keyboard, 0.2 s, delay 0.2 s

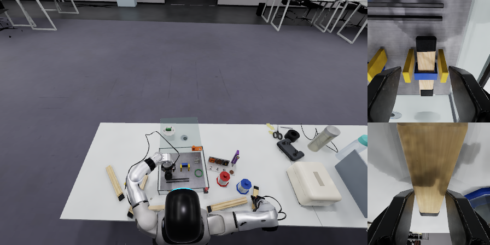R 437 1008 277, 17 88 45, -94 0 35, 28. L -72 938 420, 0 99 12, -100 1 -8, 46. Camera 1027, 1 76 65, 100 -2 0

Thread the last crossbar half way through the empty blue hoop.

R> a2 r24 w1 j3 x28 L> d14 r17 s8 k2 q1 l8 z5
